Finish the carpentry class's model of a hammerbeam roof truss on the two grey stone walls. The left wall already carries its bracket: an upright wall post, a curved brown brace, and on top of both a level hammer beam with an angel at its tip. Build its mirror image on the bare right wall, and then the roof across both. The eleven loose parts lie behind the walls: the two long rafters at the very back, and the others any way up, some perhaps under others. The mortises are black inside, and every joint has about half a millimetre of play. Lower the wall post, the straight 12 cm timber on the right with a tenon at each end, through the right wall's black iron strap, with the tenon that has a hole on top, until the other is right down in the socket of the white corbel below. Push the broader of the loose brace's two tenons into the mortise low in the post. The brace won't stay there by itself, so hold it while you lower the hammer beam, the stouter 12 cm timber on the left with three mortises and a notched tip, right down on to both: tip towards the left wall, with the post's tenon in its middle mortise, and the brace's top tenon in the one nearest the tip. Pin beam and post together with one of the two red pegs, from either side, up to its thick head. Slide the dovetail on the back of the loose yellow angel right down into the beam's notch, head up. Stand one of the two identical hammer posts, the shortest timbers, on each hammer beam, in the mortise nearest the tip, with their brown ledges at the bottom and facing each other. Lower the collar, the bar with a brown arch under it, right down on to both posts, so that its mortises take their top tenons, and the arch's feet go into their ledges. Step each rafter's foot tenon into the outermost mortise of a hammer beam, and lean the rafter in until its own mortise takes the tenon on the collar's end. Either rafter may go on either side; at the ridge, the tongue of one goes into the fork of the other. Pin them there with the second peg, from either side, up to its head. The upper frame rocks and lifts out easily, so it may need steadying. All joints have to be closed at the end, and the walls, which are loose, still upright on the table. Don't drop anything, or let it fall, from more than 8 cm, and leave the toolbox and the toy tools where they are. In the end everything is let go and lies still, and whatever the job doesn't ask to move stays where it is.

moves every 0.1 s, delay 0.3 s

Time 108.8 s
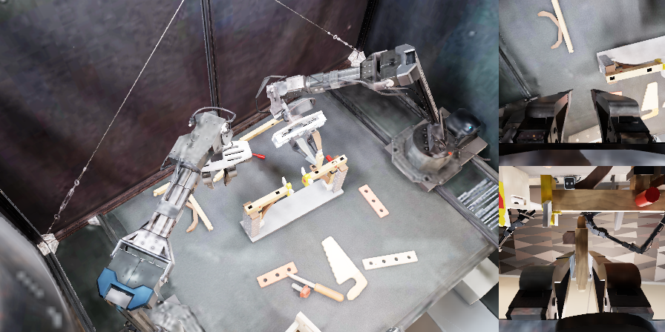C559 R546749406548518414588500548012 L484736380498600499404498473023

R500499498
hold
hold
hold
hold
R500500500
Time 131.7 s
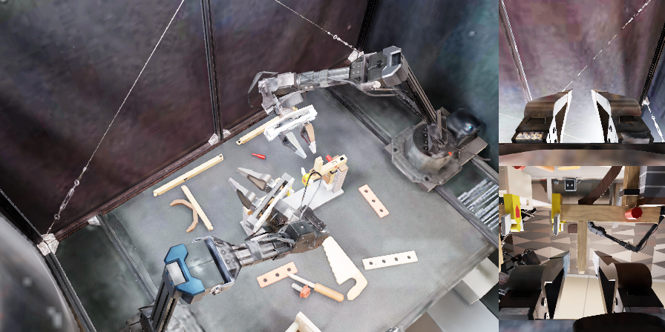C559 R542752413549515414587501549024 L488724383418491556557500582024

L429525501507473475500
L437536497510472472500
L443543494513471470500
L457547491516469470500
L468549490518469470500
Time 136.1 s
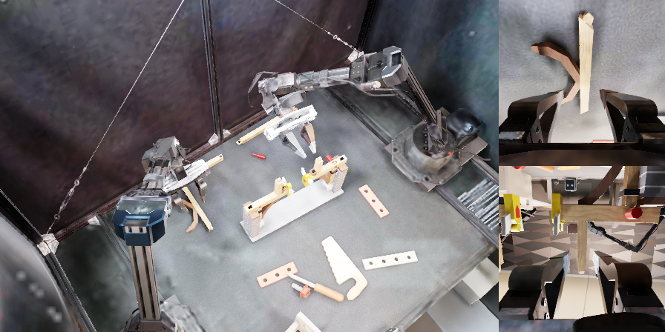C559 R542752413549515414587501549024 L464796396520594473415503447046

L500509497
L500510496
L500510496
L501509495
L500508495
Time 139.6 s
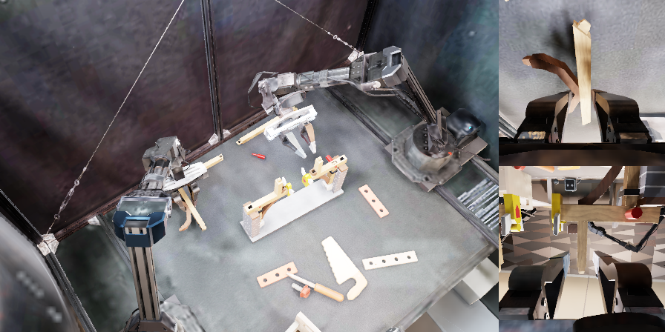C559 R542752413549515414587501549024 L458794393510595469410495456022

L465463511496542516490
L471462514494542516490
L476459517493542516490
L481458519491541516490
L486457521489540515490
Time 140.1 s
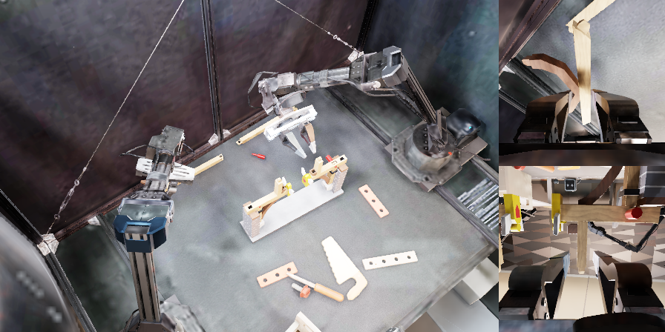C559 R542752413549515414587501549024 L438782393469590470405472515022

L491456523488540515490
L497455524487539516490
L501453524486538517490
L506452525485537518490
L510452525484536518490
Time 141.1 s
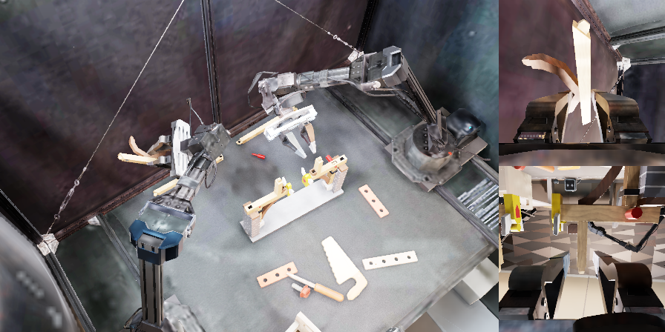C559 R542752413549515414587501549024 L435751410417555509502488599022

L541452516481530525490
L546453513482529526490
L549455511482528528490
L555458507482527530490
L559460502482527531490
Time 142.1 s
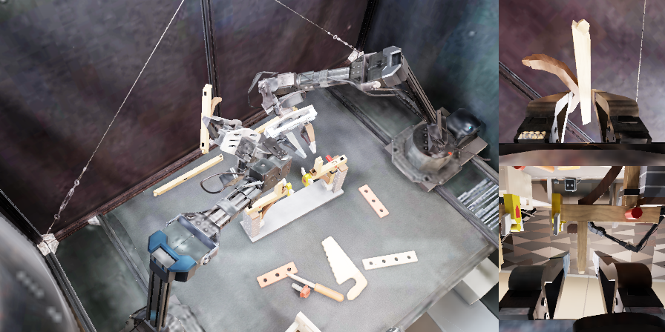C559 R542752413549515414587501549024 L478720421425512565549575543022

L571485474491523530490
L567492471492522526490
L563497470494522523490
L554505471494519517490
L545511472494517513490
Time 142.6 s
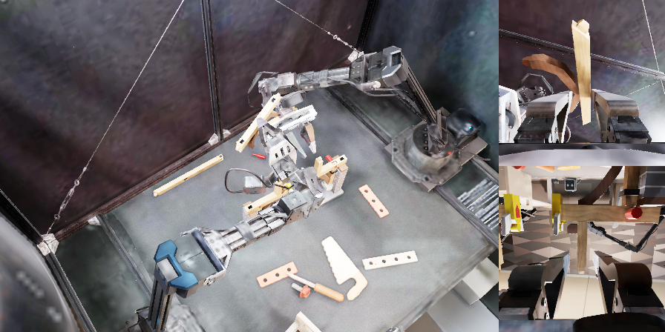C559 R542752413549515414587501549024 L510714412452499588518598511022

L531516479495512508490
L521521485496509505490
L510520492498505503490
L505520497
L503512500
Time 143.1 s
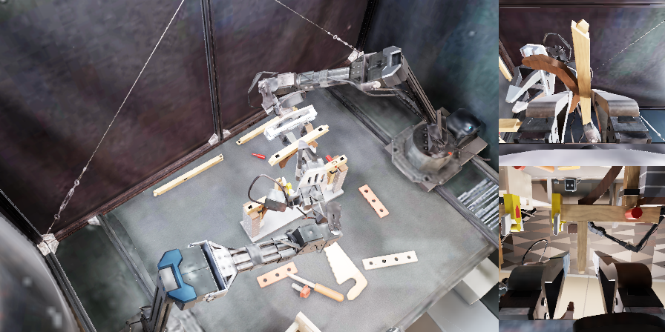C559 R542752413549515414587501549024 L532721400477502597499600498022

L502506501
hold
hold
hold
L502499500
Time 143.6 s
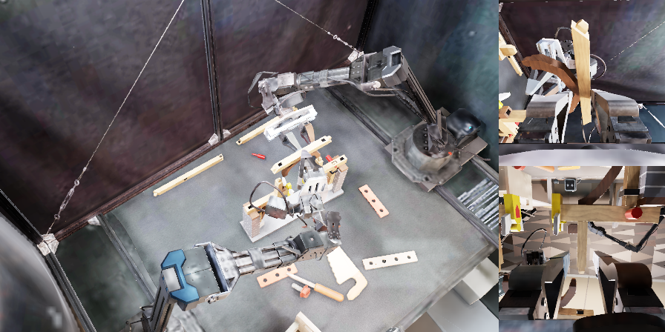C559 R542752413549515414587501549024 L533727399480504598499600496022

hold
hold
hold
hold
hold
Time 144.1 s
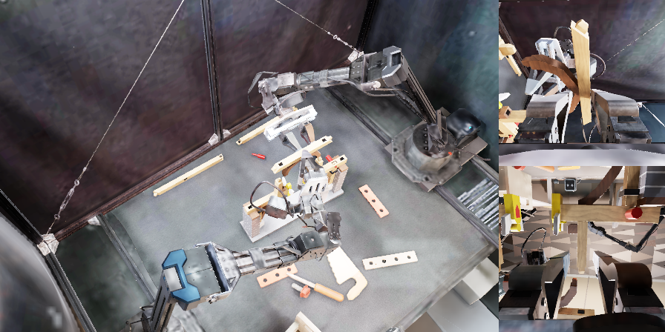C559 R542752413549515414587501549024 L534727399480502598498600497021

L501502501499501501490
L501502501
L501502501499501501490
hold
L499502501
hold
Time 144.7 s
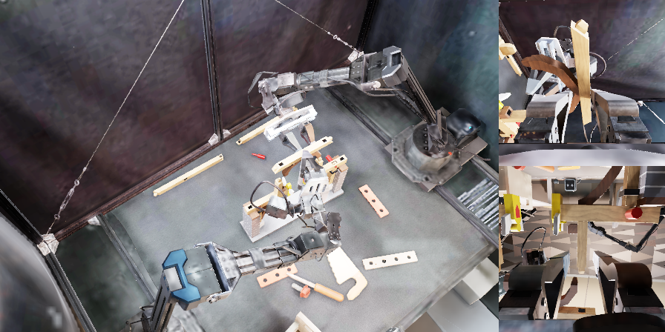C559 R542752413549515414587501549024 L534727399481503598497600497021

hold
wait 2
L500500500499500501490
L499501501
L499503500
L499503501
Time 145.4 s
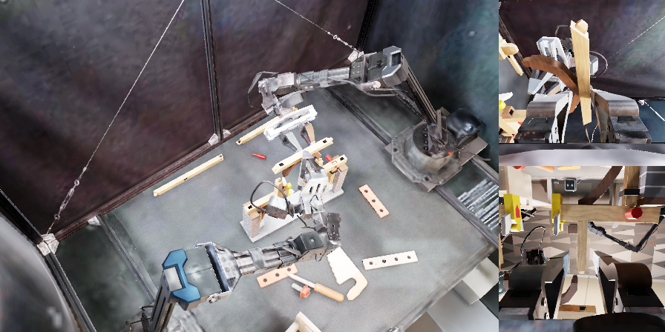C559 R542752413549515414587501549024 L534728399482503598496600496021

L499504501
L499505500
L499506501
L499505501
L499506501
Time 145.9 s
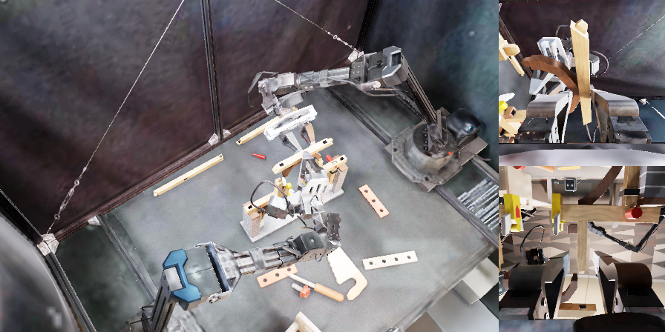C559 R542752413549515414587501549024 L534729399482503598495600496021

L498509501
L498507501
L498507501
L498508501
L499507501
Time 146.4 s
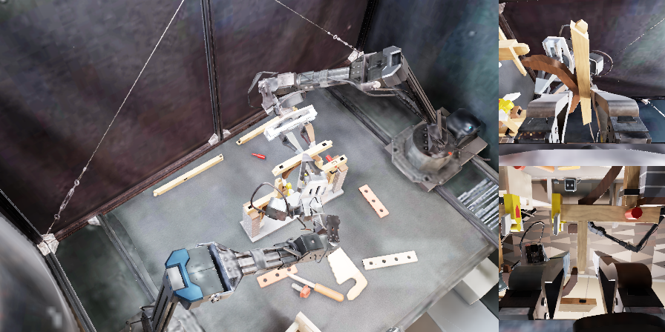C559 R542752413549515414587501549024 L534731399482504598495600495021

L499507501
L499508501
L498506501
L498506500
L498508500
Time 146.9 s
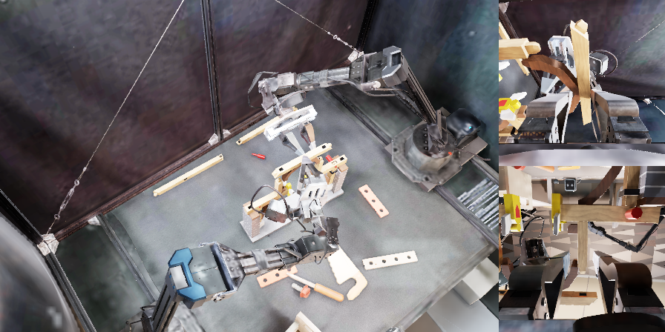C559 R542752413549515414587501549024 L535734399482504598495600495021

L498507500
L498507501
L499507501
L499506501
L499507501
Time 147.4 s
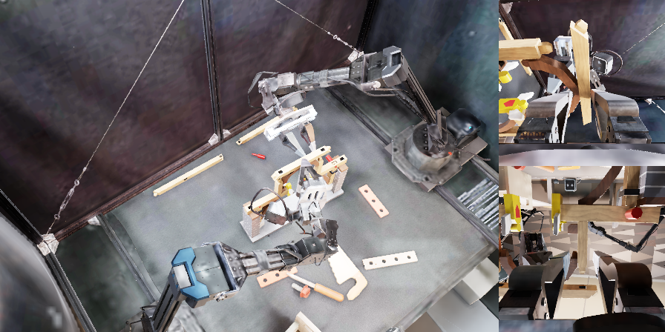C559 R542752413549515414587501549024 L534737399482504598495600495021

L498508500
L498507500
L498505500
L499505501
L499506501
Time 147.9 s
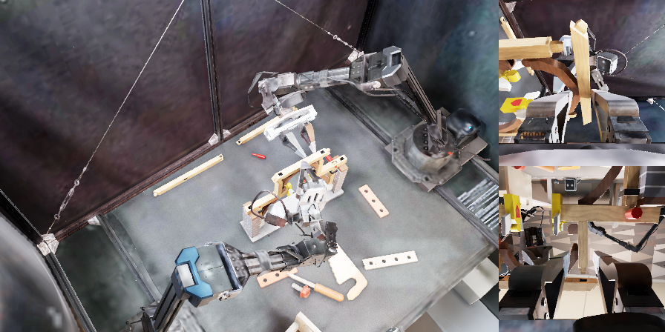C559 R542752413549515414587501549024 L535740399482504598495600495021

L498506500
L498505500
L497505501
L498506501
L498506501
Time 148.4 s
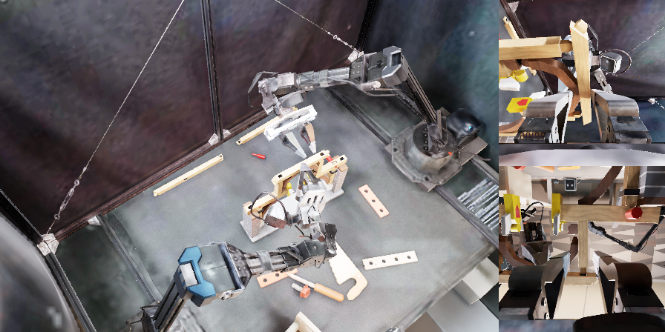C559 R542752413549515414587501549024 L535742399482504598495600495021

L498506501
L498507501499500500490
L498508501
L498509501499500501490
L498510500498499502490
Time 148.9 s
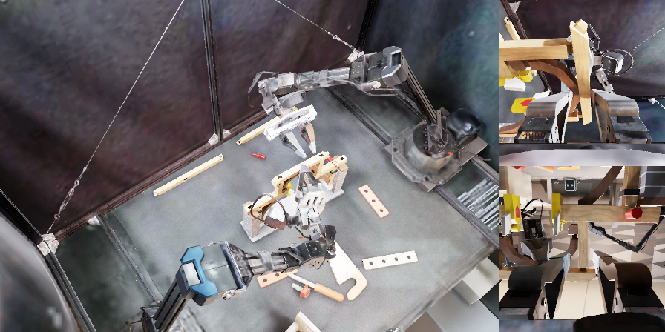C559 R542752413549515414587501549024 L534744399482503598494600496021

L498510500498499502490
L498507500
L500500500500500500490
L500500500
hold
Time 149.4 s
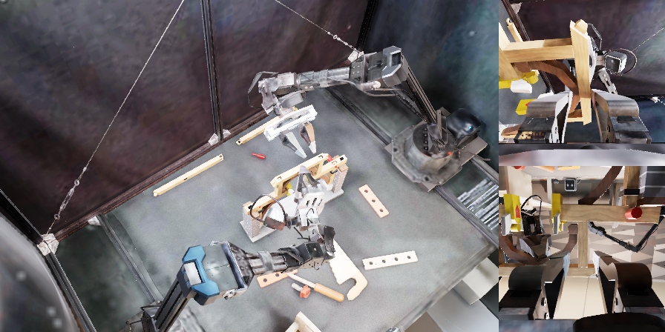C559 R542752413549515414587501549024 L534745399482503598493600496021

hold
hold
hold
R500500500501500500505 L499501500500500500514
R500500500500500500505 L500501500500500500514
L499501501500500500512
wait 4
R500505504507501498500 L500500496
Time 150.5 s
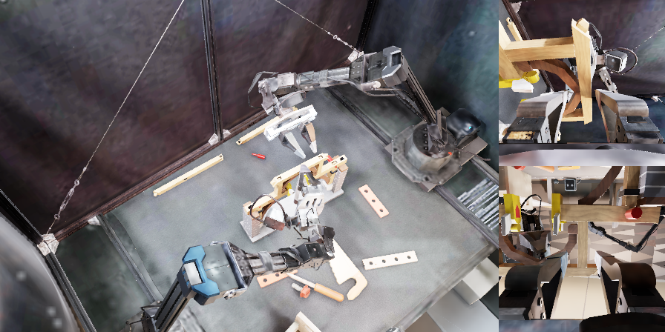C559 R542752413549515414587501549028 L534746399483503598492600496034

R499511507514502496500 L501500490
R493518512523507494500 L503499484
R489522515528511494500 L506499480
R480527522532518494500 L508498475
R475530527535523495500 L506497474
R469531535535528497500 L504496481
R465529540534531499500 L502495489
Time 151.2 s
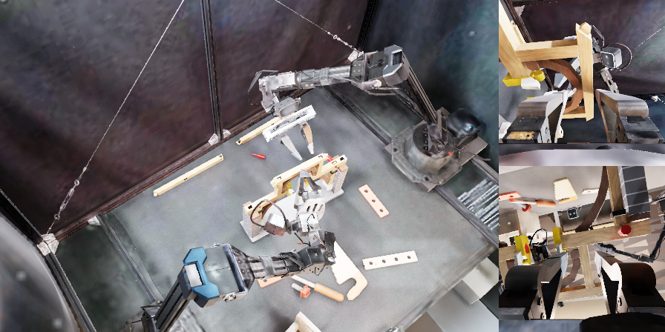C559 R540761417544534417590478539028 L535747395482503598491600496034

R464528547531534500500 L500496496
R464525551529535502500 L500495497
R465521558527536504500 L501496497
R465518561525537506500 L501498498
R470513560523534508500 L502500499
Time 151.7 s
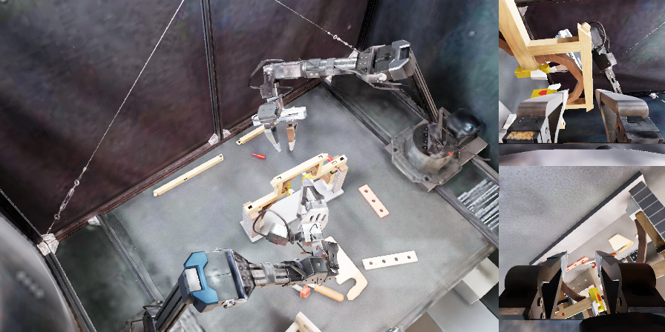C559 R526776433513572432591465480028 L536746390482503598492600496034

R475510559521531509500
R482509550518523508500
R488511544516518507500
R494514530512511505500
R496514520509506504500
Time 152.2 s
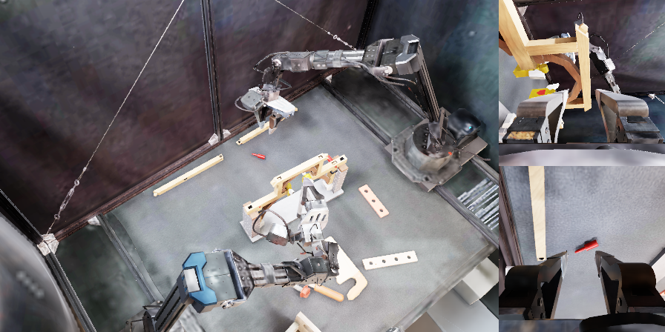C559 R513785457480591463568486428028 L536746389482503598492600496034

R498509510505502502500
R499504505503501501500
R500502502
R501502501
hold
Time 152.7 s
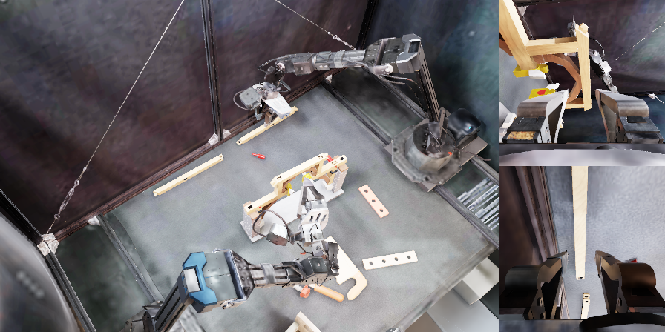C559 R511790467471593479559500419028 L536746389482503598492600496034

hold
hold
hold
hold
hold
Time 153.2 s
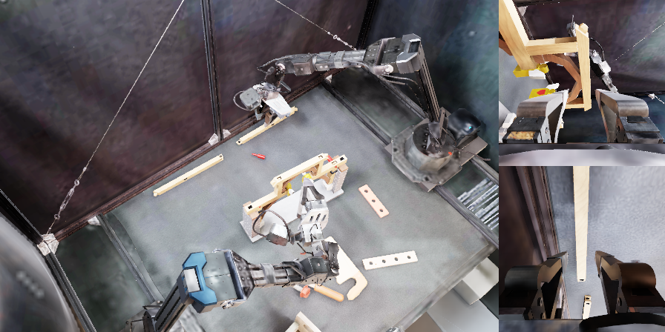C559 R511791468471594480558501419028 L536746389482503598492600496034

R499498500
R498501500
R498504500
R498504500
R499507499
R501511499
R500511499
R501513498
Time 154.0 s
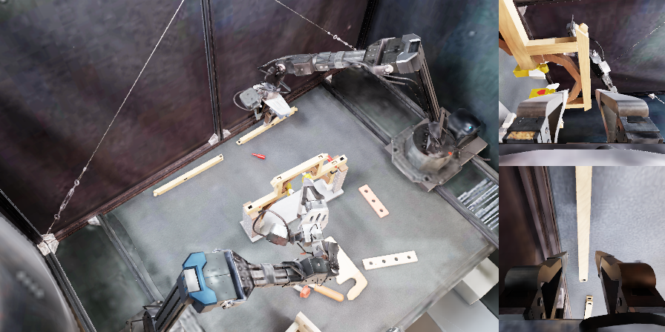C559 R510791468470593481558502418028 L536746389482503598492600496034

R501516498
R502515498
R501515498
R501516498
R502515499
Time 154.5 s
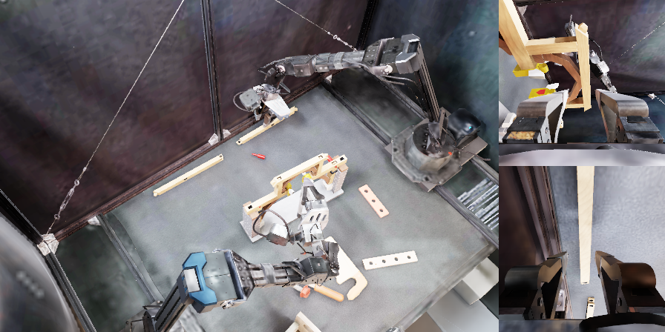C559 R510793468469593481557503418028 L536746389482503598492600496034

R502515498
R502516498
R502515498
R502513498
R502513498
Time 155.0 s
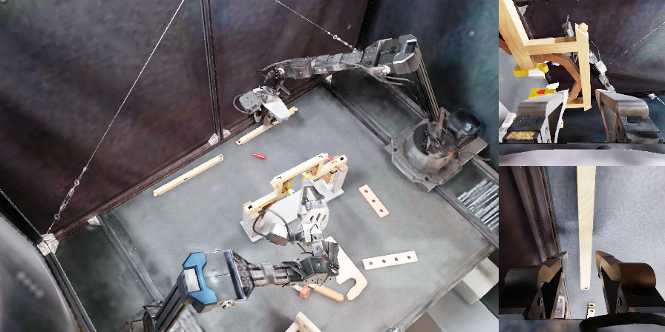C559 R510796469469593481557503418028 L536746389482503598492600496034

R502512498
R502510498
R502509499
R502509498
R501506498
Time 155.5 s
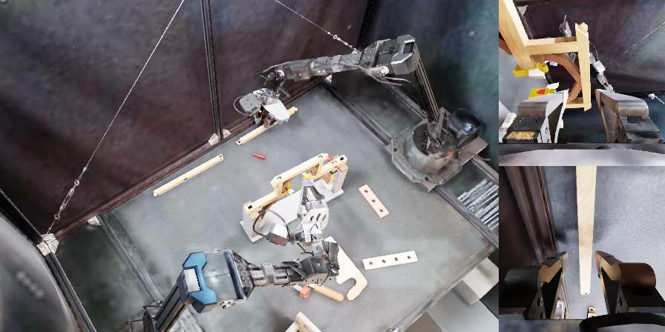C559 R510798469469593481557503418028 L536746389482503598492600496034

R501504499
R500502499
hold
hold
hold
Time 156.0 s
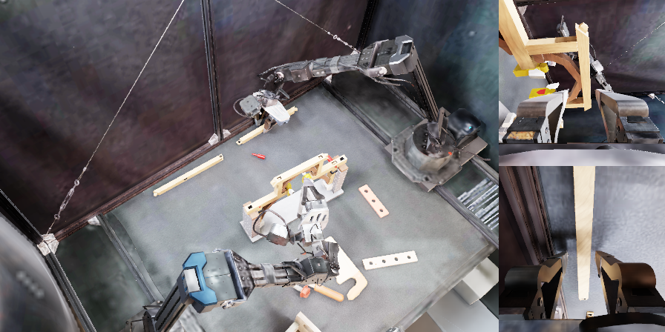C559 R511800468470594481558501418028 L536746389482503598492600496034

hold
R499499500499500501471
R500500499499500501471
R500500500500500500485
R501500502500501500487
R501500501500500500487
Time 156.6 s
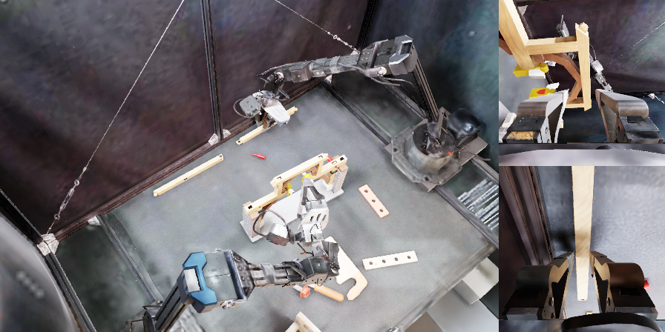C559 R510800468470593480558501419014 L536746389482503598492600496034

R500500501500500500487
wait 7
L498487499501498500500
L495475499503497500500
L487459502506495497500
L480448505507493493500
L466442513508489484500
L453442521508485476500
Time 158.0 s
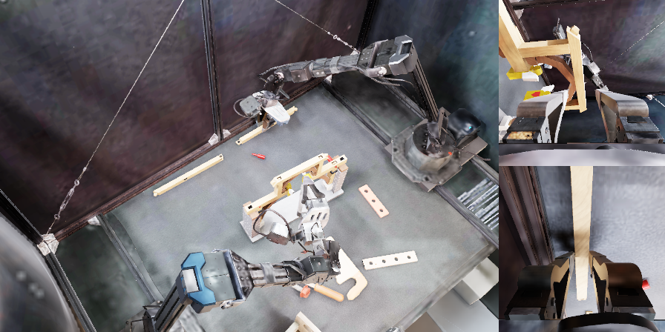C559 R510800468470593480558501419013 L535742389480501598492600497034

L442450527508482466500
L439459528509481460500
L443472525510482457500
L447480523510483457500
L452490520511484458500
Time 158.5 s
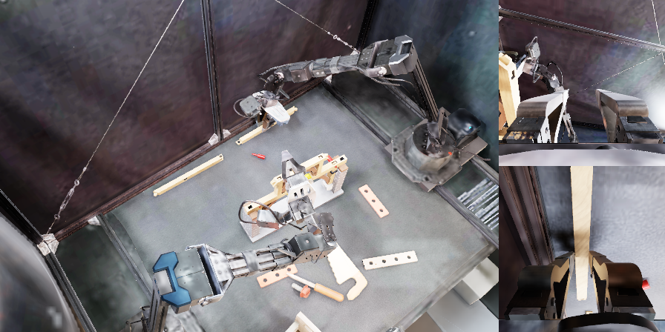C559 R510800468470593480558501419013 L519720396462499593524596510034

L456495517512484458500
L460500514512484458500
L462502512513483458500
R500487500 L465505510514482458500
R501476498 L468507509515481459500
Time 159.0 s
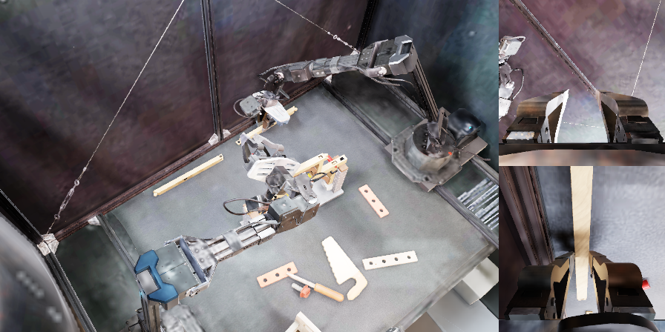C559 R510800468470593480558501419013 L498715404445516582572559537034

R506463488499501498490 L471510507515481460500
R509451478499501498490 L474510505516480460500
R523449468505503491490 L476511503516478460500
R539454461511504483490 L478512502516477460500
R546460474523506479490 L481514500516476461500
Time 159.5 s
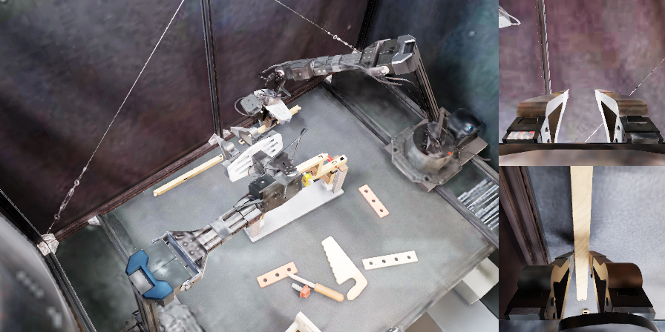C559 R513796466474594478556497418013 L485720407439536571575499566034

R545462492533507480490 L483513500516475462500
R533458513541510487490 L487514498515473463500
R523454523544510493490 L489514497515472463500
R510446526545509502490 L491515496515470464500
R500438525546508508490 L492514496515470465500
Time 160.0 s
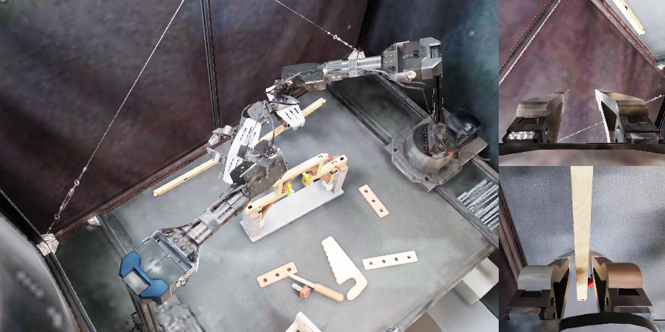C559 R529780457500600508546507411013 L477728406441555559532449580034

R491430518545506516490 L494514495513468466500
R486424513544505520490 L496514494513467466500
R482419502542502525490 L499514492512466467500
R480416494540500529490 L501514492511465468500
R480415482537497533490 L503515490509464470500
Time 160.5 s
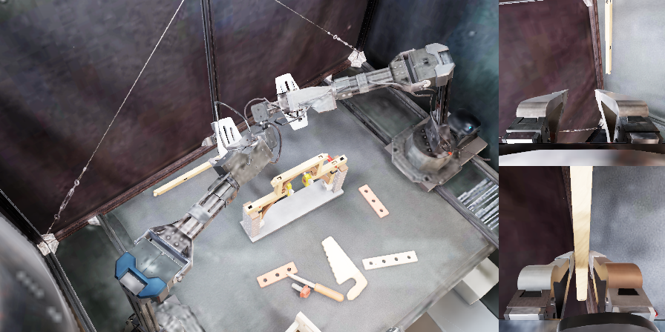C559 R533760467503574568531564429013 L475737403449573546464434566034

R482414473535494535490 L503516489507463471500
R486416462532491537490 L504515487505462472500
R490419454529489538490 L505516486504461472500
R497427445525486538490 L507516484502460474500
R502433440522484538490 L508516483500459475500
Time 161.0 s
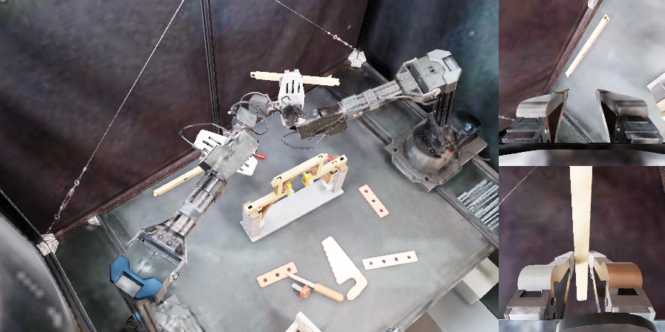C559 R525730462482523596496597476013 L477744398464587533413456521034

R509444434518481538490 L509515481498461477500
R515452430515478537490 L509514481496463479500
R522465427510475535490 L508515479494467482500
R529476426505473533490 L508516477493470485500
R535497433498473527490 L506518475492475489500
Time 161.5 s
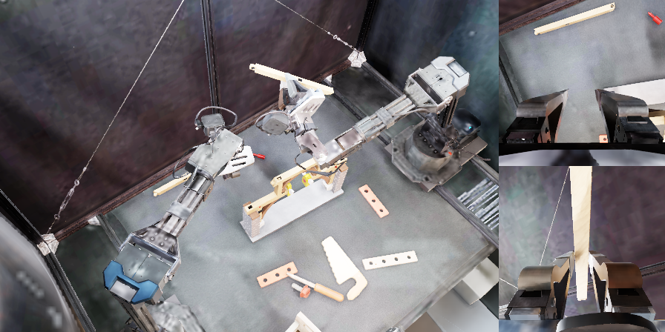C559 R523706438461477589447585499013 L482751391482597516408490463034

R539513440494473522490 L505519474490479491500
R538529460491479513490 L502512483493487494500
R536537475489485506490 L500506493497493497500
R530540492490493500490 L499502498499496498500
R525537501491497497490 L499501499500497499500
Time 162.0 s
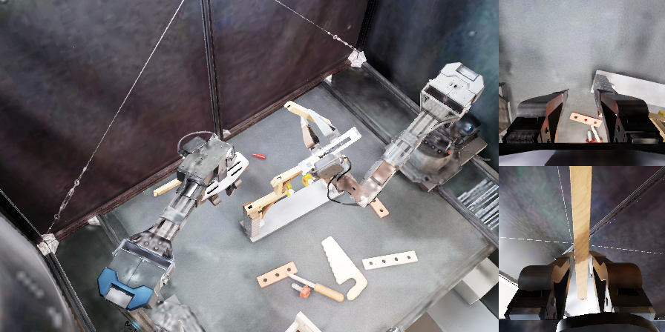C559 R534707410444458571423558474013 L485758381496600500427497431034

R519532504494499497490 L498501500
R515527503496500498490 L498501500
R510520501 L498501500
R506518498
R503512496
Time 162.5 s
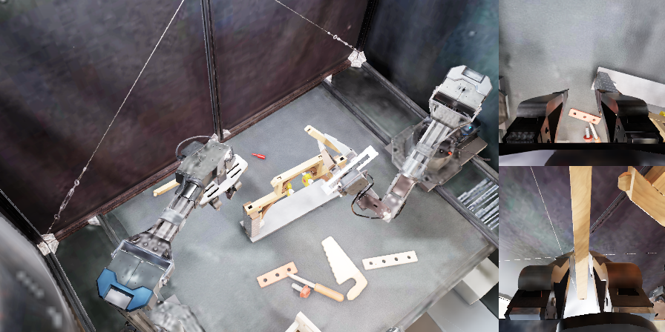C559 R545724407438469572427555460013 L485758380497600499430497429034

R502505496
R502500496
R502500495
R502500495
R502499495
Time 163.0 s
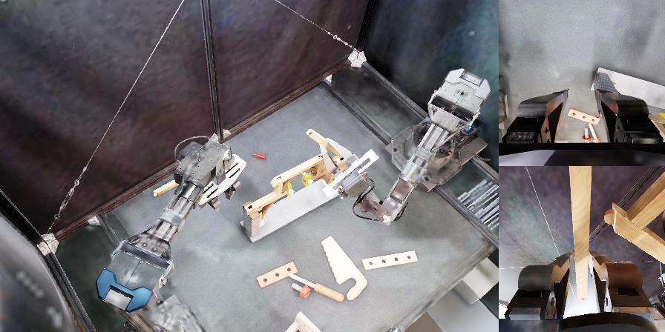C559 R546730408438472573427555460013 L485758380498600499431498428034

R501499496
R500499498
hold
hold
hold
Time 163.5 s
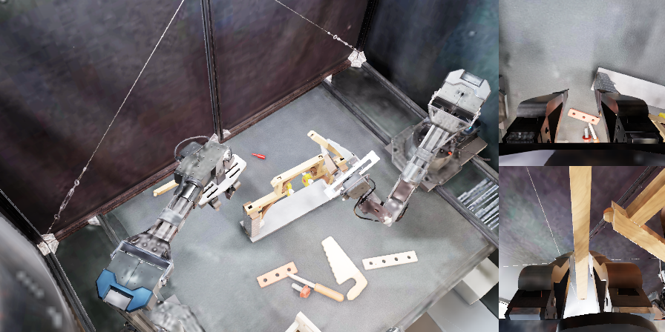C559 R547730407438470572427555460013 L485758380498600499431498428034

R501501500
R501502499
R501502498
R501503499
R501502500
R501501501
hold
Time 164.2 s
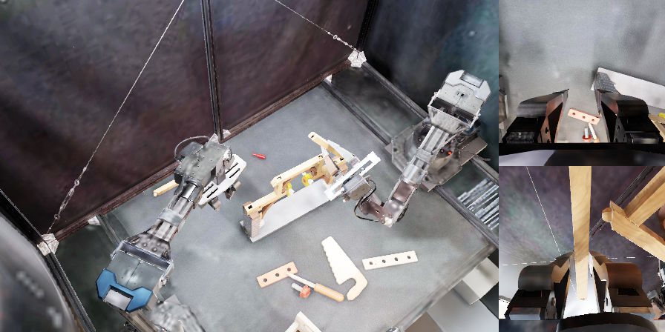C559 R547730407437469572427555460013 L485758380498600499431498428034

hold
R501501500500500499490
R501502499
R500503499
R500504500
R500505500
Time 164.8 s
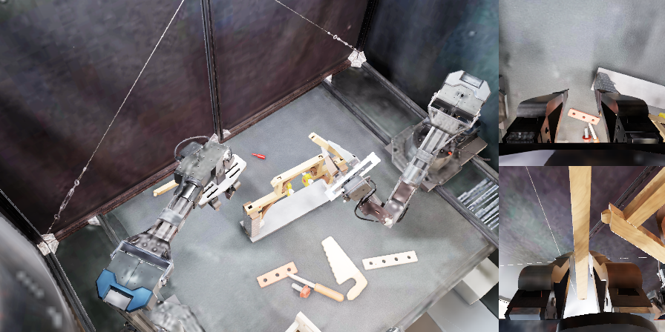C559 R547730407437470572427555460013 L485758380498600499431498428034

R500505500
R500506500
R500505501
R500506501
R500505501
